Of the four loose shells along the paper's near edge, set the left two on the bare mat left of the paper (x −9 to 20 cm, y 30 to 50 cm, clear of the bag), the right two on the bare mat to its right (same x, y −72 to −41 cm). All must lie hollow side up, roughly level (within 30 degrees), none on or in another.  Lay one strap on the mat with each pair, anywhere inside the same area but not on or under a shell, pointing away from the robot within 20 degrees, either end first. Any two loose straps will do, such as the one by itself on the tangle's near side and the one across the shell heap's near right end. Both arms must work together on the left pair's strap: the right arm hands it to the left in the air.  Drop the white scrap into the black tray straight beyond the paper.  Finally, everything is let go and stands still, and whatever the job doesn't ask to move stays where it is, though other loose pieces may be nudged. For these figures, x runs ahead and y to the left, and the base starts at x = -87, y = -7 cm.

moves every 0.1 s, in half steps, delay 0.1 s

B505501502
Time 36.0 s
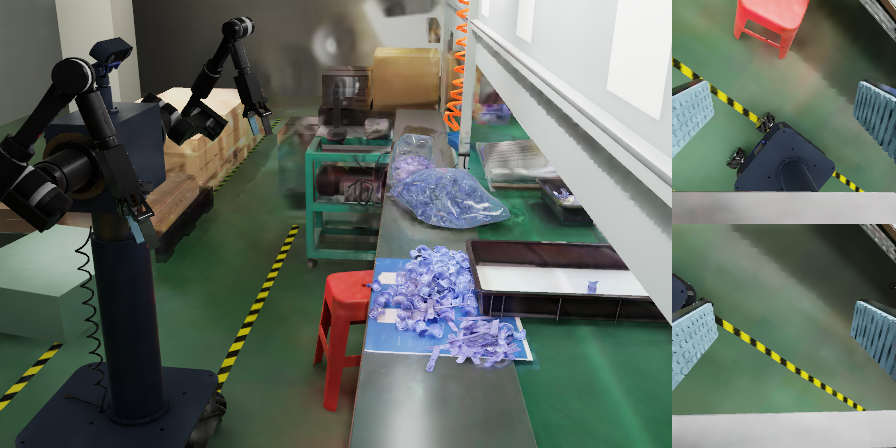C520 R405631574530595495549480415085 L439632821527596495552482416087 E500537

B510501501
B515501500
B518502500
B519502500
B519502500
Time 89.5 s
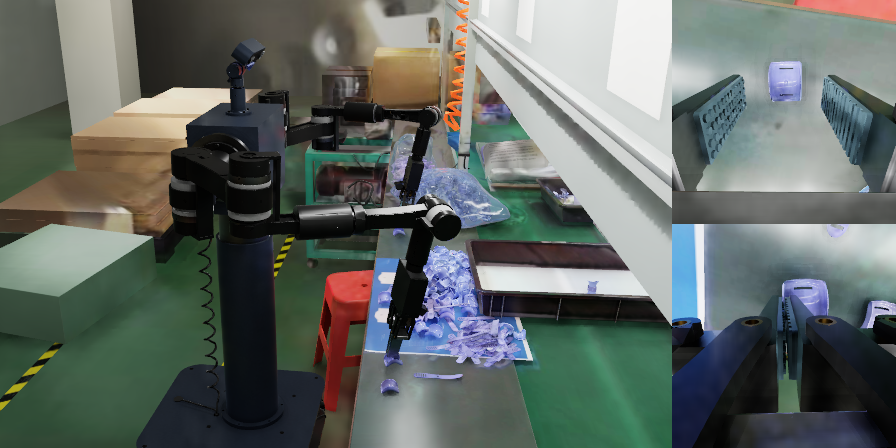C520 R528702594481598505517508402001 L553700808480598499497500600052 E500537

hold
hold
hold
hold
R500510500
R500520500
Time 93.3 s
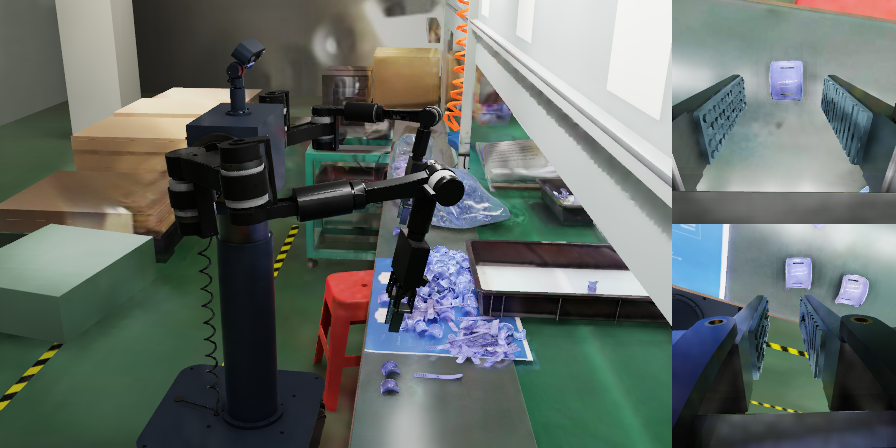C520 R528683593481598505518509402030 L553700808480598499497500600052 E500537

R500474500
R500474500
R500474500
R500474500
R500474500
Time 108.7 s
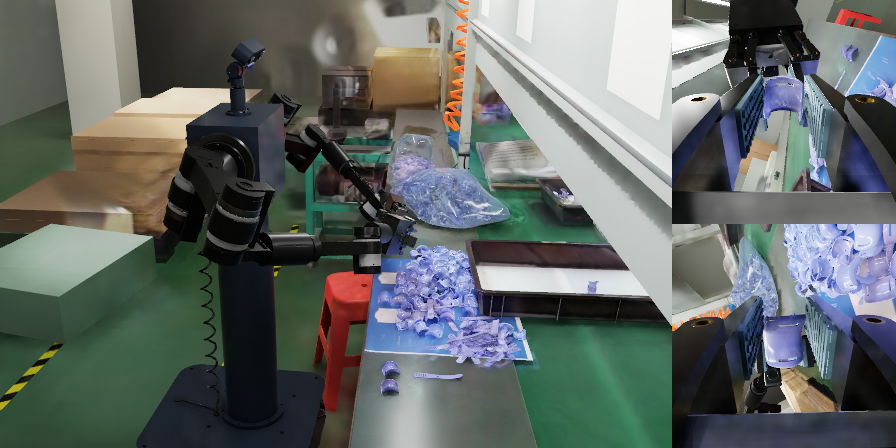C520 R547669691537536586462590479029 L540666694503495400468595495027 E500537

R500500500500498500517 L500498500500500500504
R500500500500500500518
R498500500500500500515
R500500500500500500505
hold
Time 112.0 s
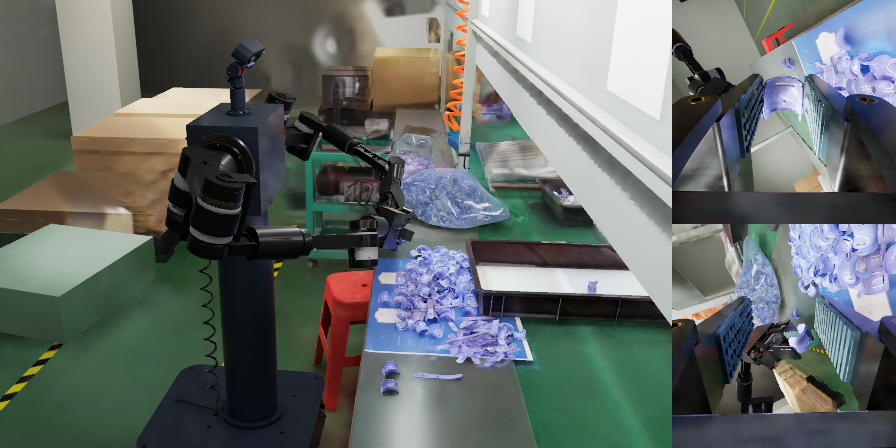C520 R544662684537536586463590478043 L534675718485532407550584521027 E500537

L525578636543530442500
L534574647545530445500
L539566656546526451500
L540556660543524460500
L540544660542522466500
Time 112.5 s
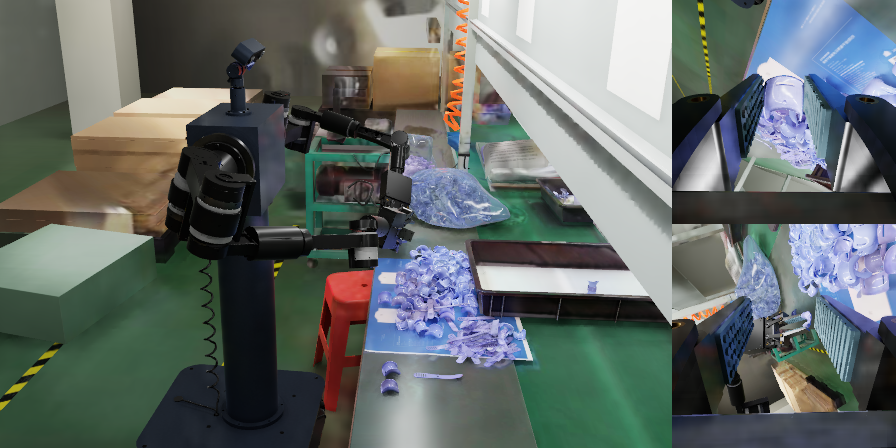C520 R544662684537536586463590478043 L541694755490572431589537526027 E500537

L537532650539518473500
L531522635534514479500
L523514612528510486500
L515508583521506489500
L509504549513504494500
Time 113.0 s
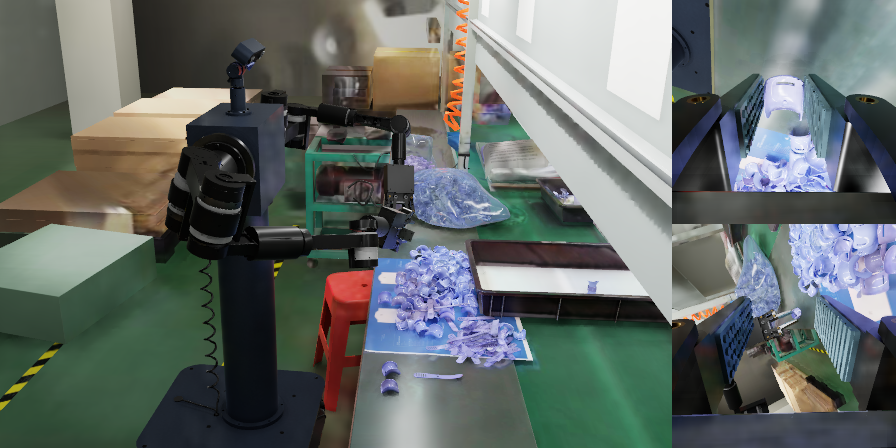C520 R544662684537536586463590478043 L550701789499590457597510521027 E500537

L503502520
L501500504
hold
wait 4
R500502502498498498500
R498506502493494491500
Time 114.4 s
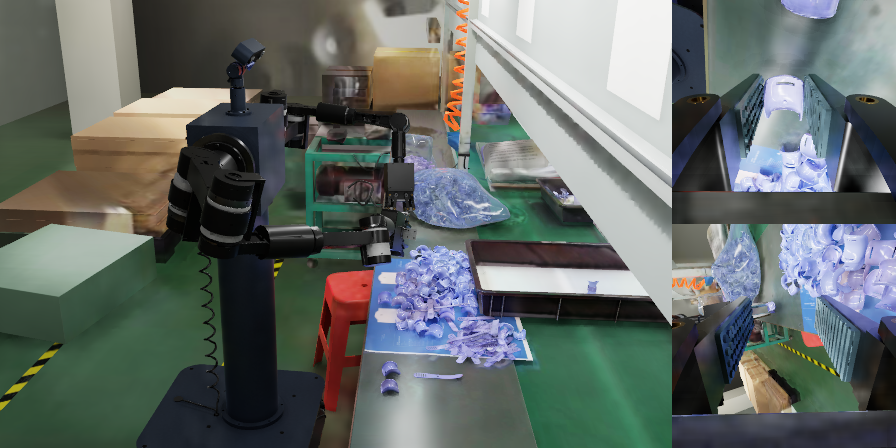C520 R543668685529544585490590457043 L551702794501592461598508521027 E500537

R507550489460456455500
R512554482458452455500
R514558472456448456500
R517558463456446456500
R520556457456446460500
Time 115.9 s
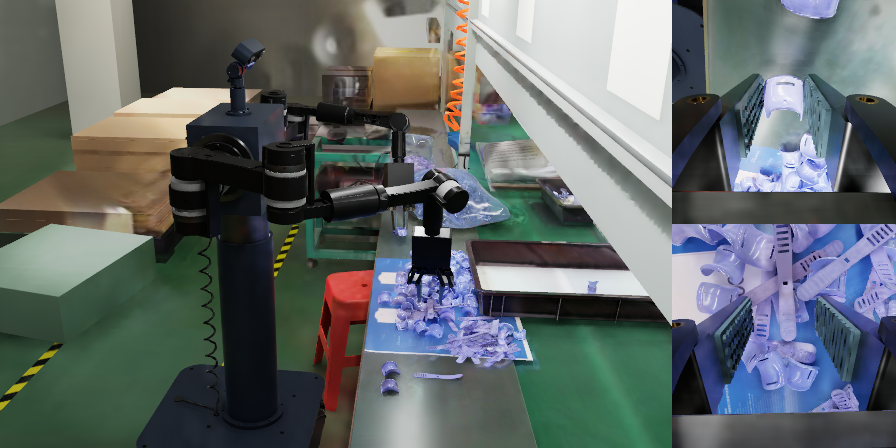C520 R557696650505596528599499484043 L551702794501592461598508520027 E500537

R501500494
hold
hold
hold
hold
R501502492493502507483
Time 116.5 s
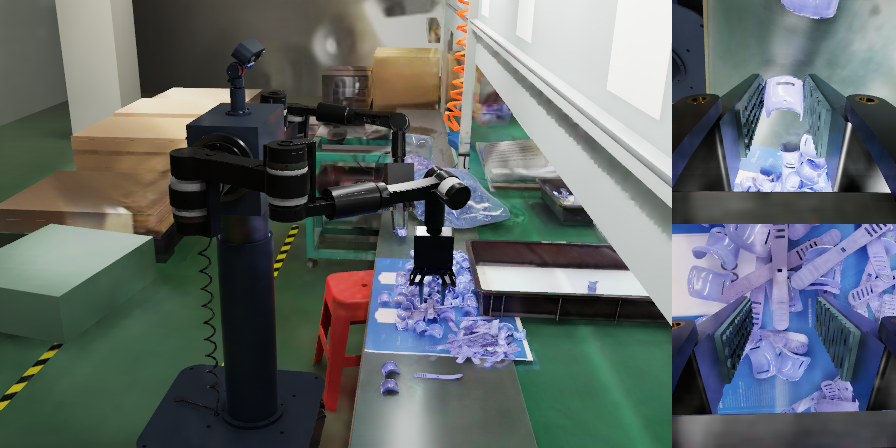C520 R558696649506597525599498487043 L551702794501592461598508520027 E500537

R500504484486504514483
R500504488486504514487
R501506492489504512500
R499508492489504510500
R499508492489502510500
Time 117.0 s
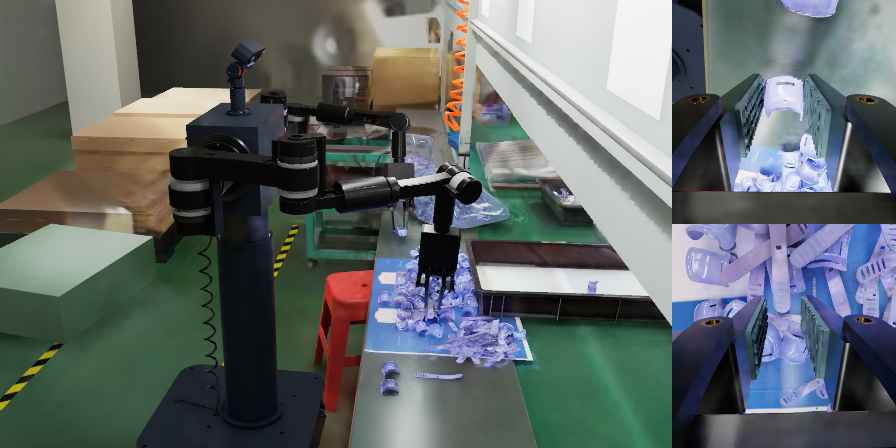C520 R558697645496599515598506483023 L551702794501592461598508520027 E500537

R499504496493502507500
R498506500
R498508500
R500508500
R500508500
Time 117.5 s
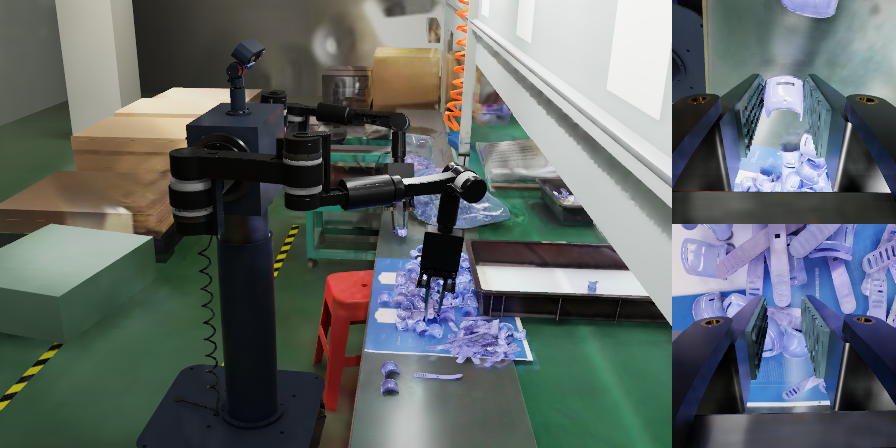C520 R558699644493599511598509481023 L551702794501592461598508520027 E500537

R500508500
R500506500
R500504500
R500504500
R500506500
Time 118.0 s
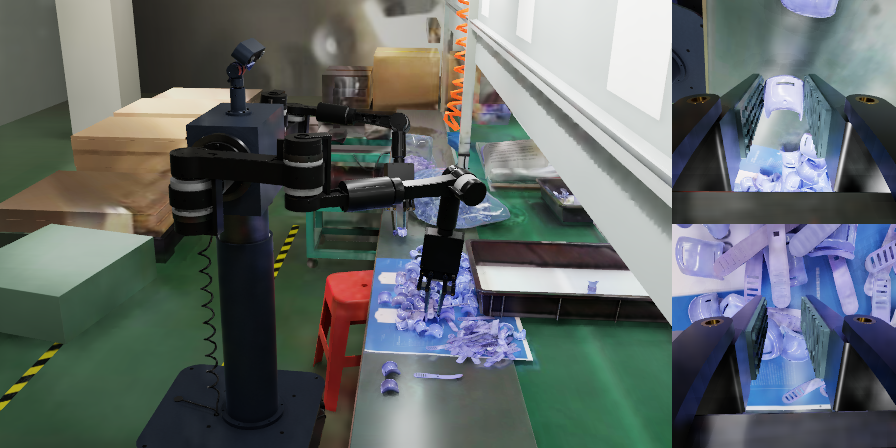C520 R558700644493599511598509481023 L551702794501592461598508520027 E500537

R498506500
R498506500
R500504502
R500504500
R500504500
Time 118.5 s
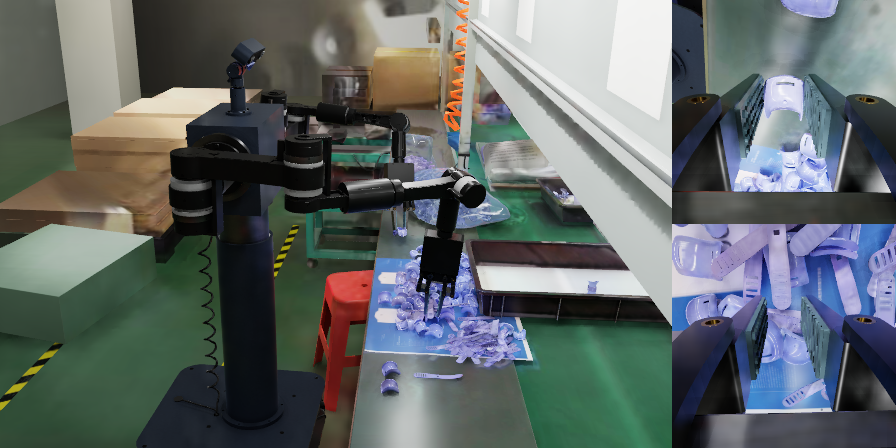C520 R557702644493599511598509481023 L551702794501592461598508520027 E500537

R500506500
R500506500
R500506500
hold
hold
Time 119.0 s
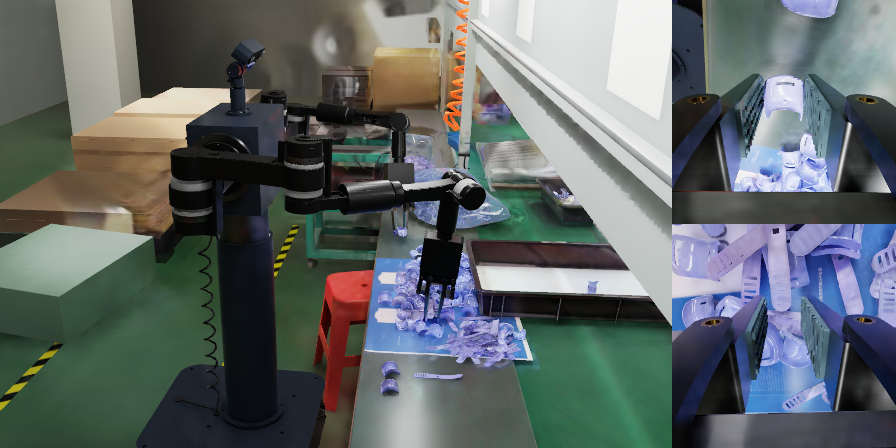C520 R557703645493599511598509481023 L551702794501592461598508520027 E500537

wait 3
R498506500506500499500 L500510500500500500507
R498514502512500496500 L500520500
R500516500508500497500 L500522500
R500512498 L500522500
R498508500 L500522500
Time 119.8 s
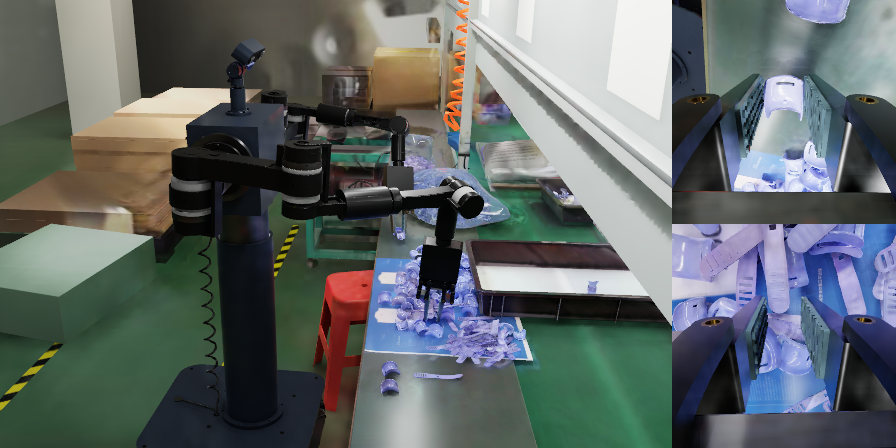C520 R557705644494599515598508481023 L550705794500592461598509520027 E500537

R498508502 L500520500
R500506502 L500516500
L500512500
R500500500500500500495 L502506500500500500520
R500500500500500500495 L502502500500500500520
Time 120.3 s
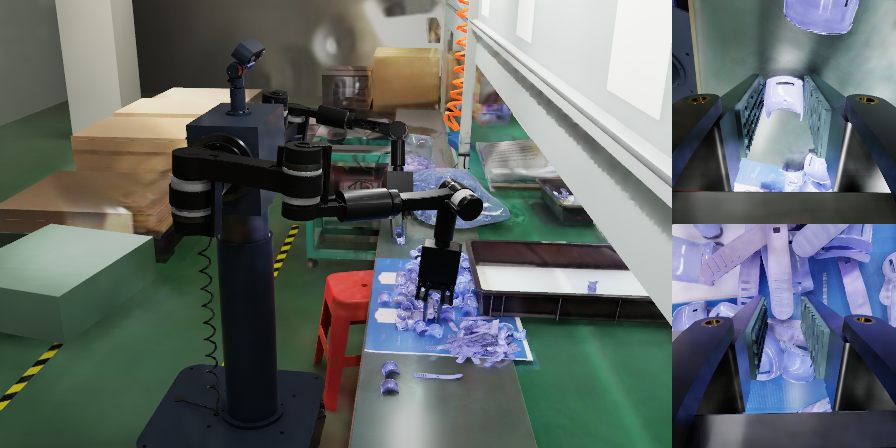C520 R557707645494599515598509482023 L550709794500592461598509520029 E500537

R500502500500500500495 L500500500500500500516
R500500500500500500493
R500500500500500500493
R500500500500500500494
hold
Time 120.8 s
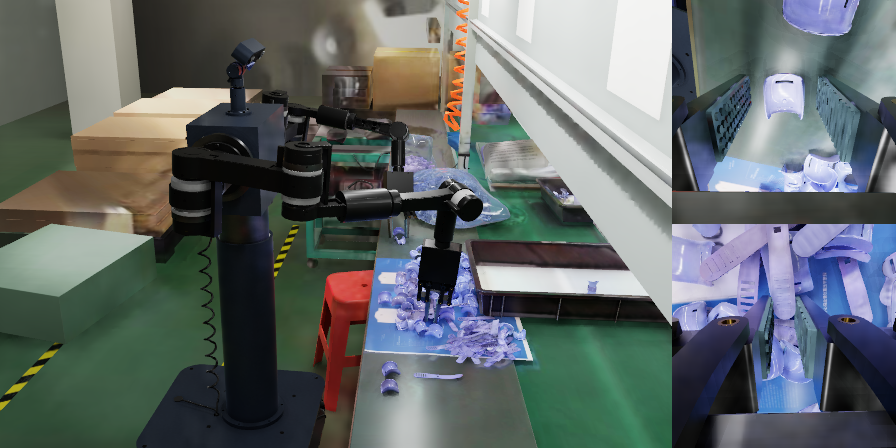C520 R557707645494599516598509482015 L550709794500592461598509520045 E500537

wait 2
R496496499500500500507 L500492502
R494492499 L501484506
R494488499 L501480506
R495486497 L499478504
R497482496 L500478498500500500495
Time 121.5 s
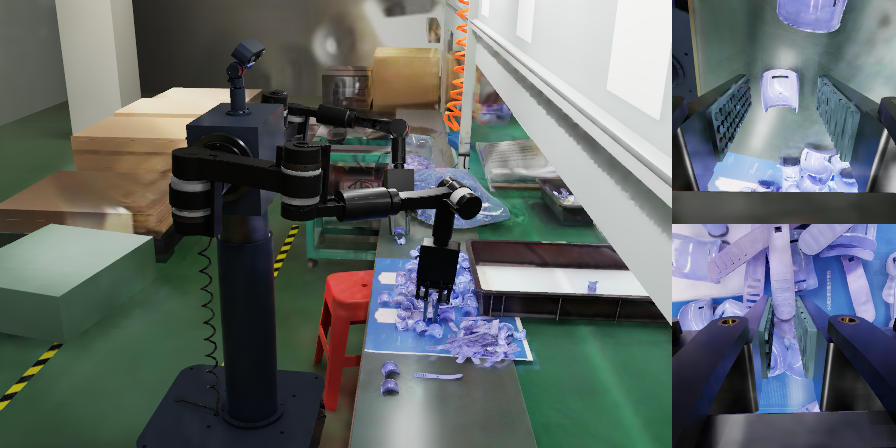C520 R556705645494599515598508482015 L551707794500592461598508520045 E500537

R500478500 L499482492500500500495
R498476502498498500500 L498484486500500500495
R499476504496494501500 L498484484
R495480509490484497500 L498484484
R494482513483476494500 L498486484
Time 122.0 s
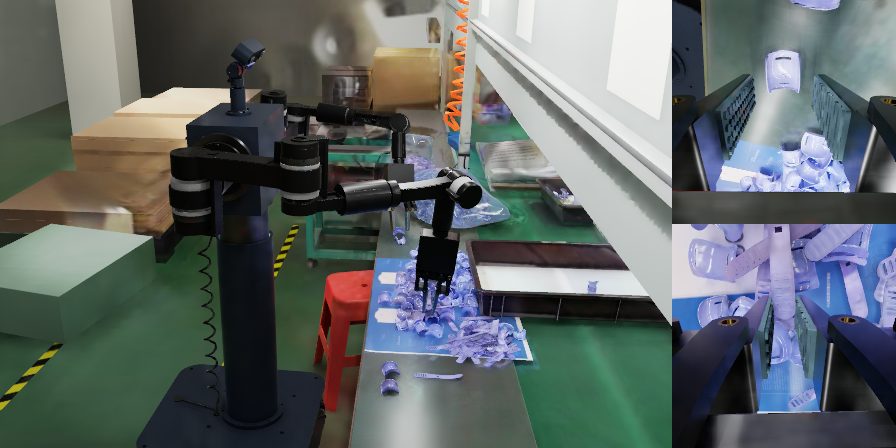C520 R555700645494599513599508485015 L550702792501592461598508521040 E500537

R492482515481472495500 L498486484
R492482515481472496500 L498484484
R495490509490484497500 L499490490
R499498504 L497498496
hold
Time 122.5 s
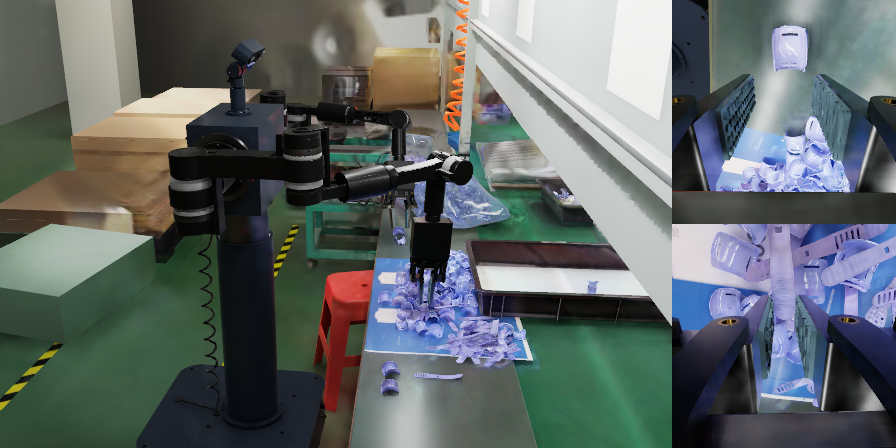C520 R553696649496600499600504504014 L550699789501592461598508520040 E500537

hold
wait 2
R488490528494494499500
R457472587483480496500
R433460626477470491500
R440468605481474491500
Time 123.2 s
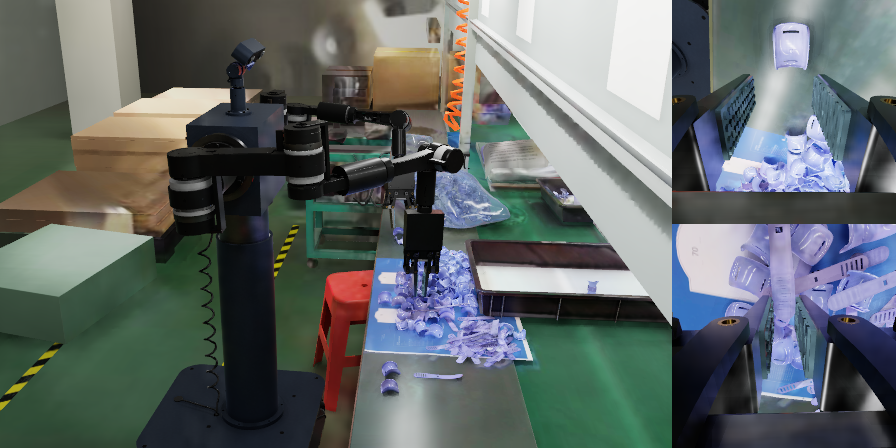C520 R548693659499600491599502511014 L550699788501592461598508520040 E500537

R470486547491486495500
R495496507
hold
hold
hold
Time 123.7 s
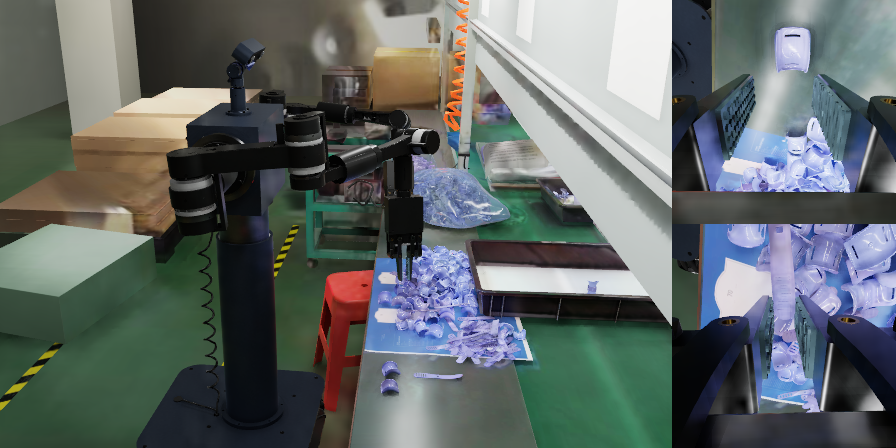C520 R542690670503599485598500521014 L550699789501592461598508521040 E500537

L505500491
L514498466
L521494433501500496500
L529490395501500494500
L529486365499500494500
L523482340499502492500
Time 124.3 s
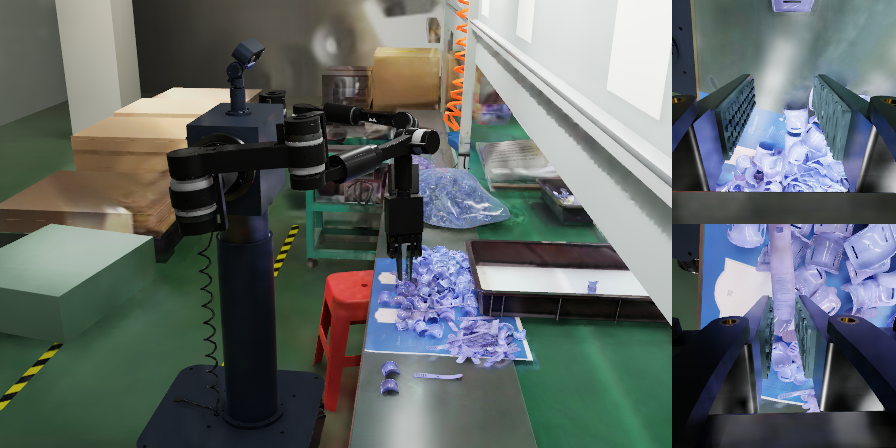C520 R542690670503599485598500522014 L553698773502592462597507522040 E500537

L511478321497502490500
L495474307495502491500
L476470303493502493500
L458468306491504493500
L444470320491504493500
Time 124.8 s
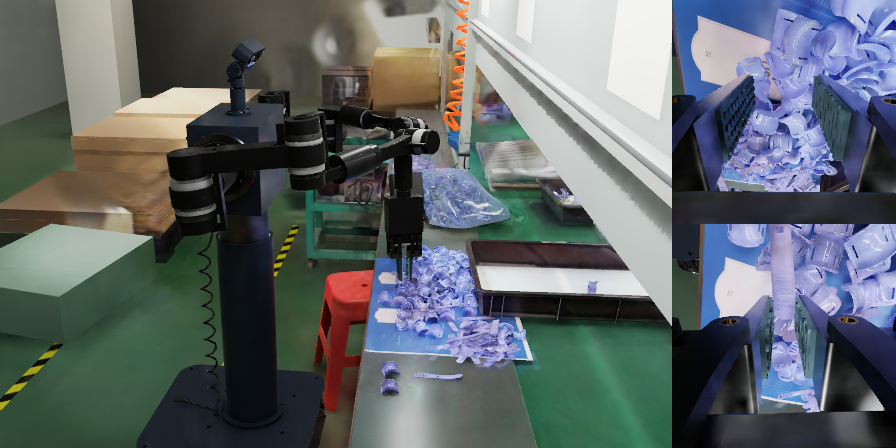C520 R542690670503599485598500521014 L552691726508591458597502523040 E500537

L435474341491504495500
L434478370492506497500
L447482402494504497500
L466490444
L487496478
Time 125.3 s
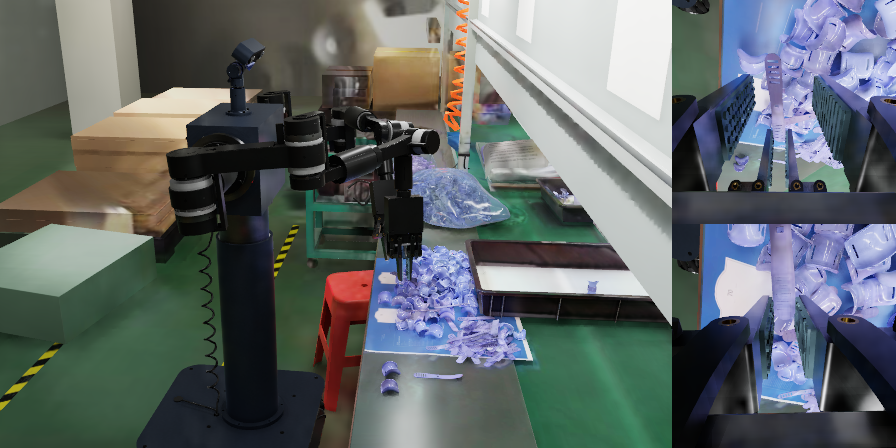C520 R542690670503599485598500521014 L537686692510587452598500521040 E500537

L497498494
hold
hold
hold
L501508494497496494500
L500518488496490486500
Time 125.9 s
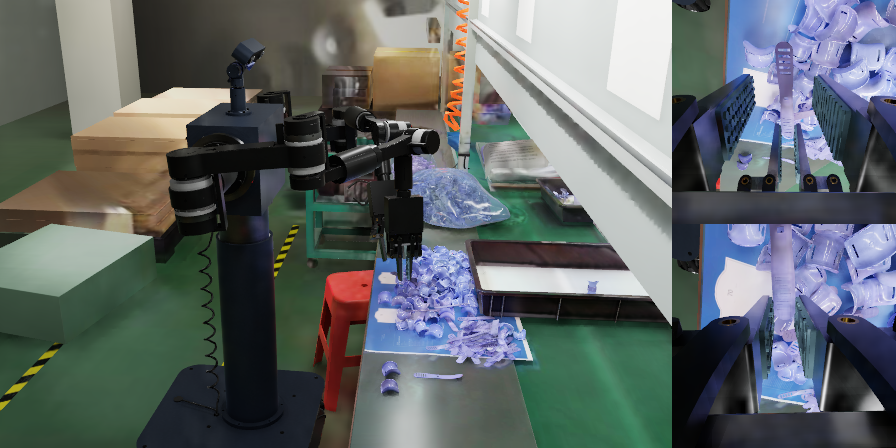C520 R542690669503599485598500521014 L537686690512587452598499522040 E500537

L498522486498490482500
L500520486499490480500
L502520486500494488500
L502520486
L504520487
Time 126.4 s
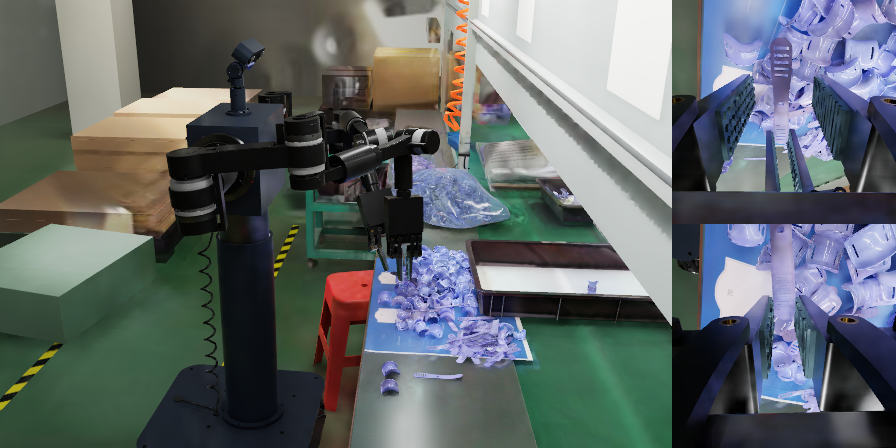C520 R542690669503599485598500521014 L538691687526584452595487530040 E500537

L505520489
L503514492
L501506496
L500502498500502500469
L500500500500500500469
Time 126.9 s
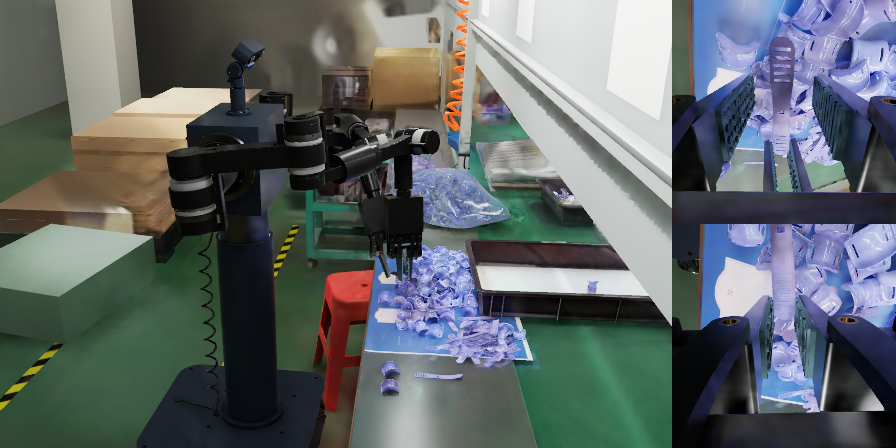C520 R542690669503599485598500521014 L539694685526584452595487530035 E500537

L500500500498500500479
hold
hold
hold
R500500500500500500517 L500500500500500500506
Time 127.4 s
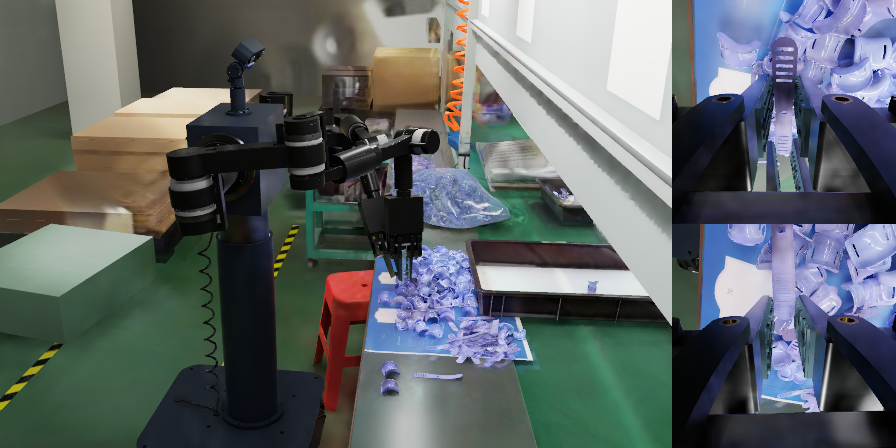C520 R542690669503599485598500522014 L538694685526584452595487529014 E500537

R500500500500500500517
R500500500500500500513
hold
hold
hold
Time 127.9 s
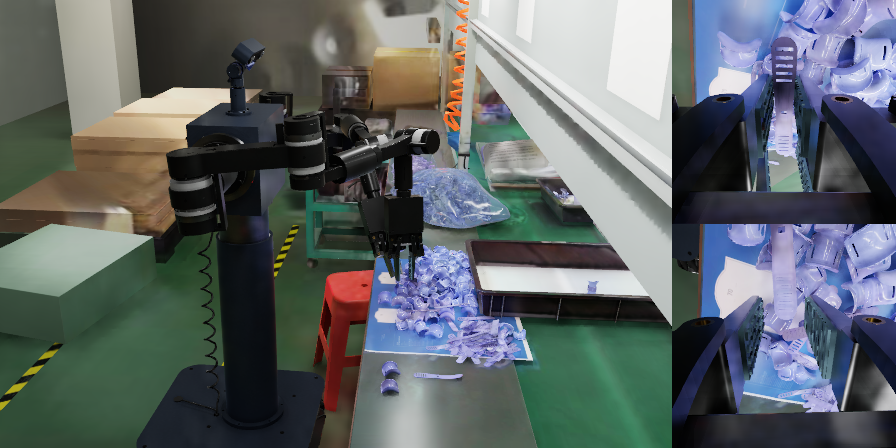C520 R542690669503599485598500521029 L538694685526584452595487529014 E500537

hold
R500492502
R499484504
R500484502
R500484502
R500484502
R498486502
